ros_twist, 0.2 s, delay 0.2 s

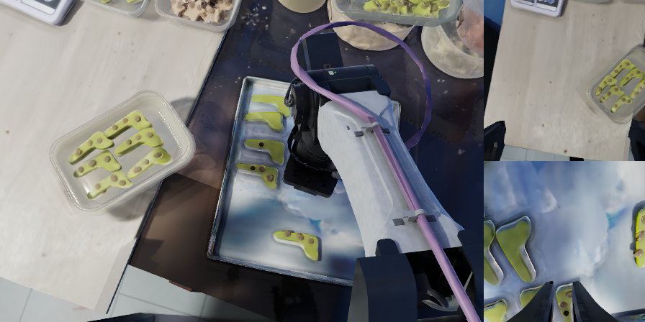R 345 -134 70, -6 -2 -100, -99 14 6, 13. L 278 300 328, 47 2 -88, 2 -100 -1, 90. Camera 156 -74 756, 26 6 -96, 21 -98 0

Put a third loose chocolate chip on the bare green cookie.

right_twist: {linear: {x: -0.066, y: -0.127, z: 0.008}, angular: {x: 0.02, y: 0.00, z: -0.19}}
right_gripper: {position: 0.014}
left_twist: {linear: {x: 0.000, y: 0.000, z: 0.000}, angular: {x: 0.00, y: 0.00, z: 0.00}}
left_gripper: {position: 0.090}
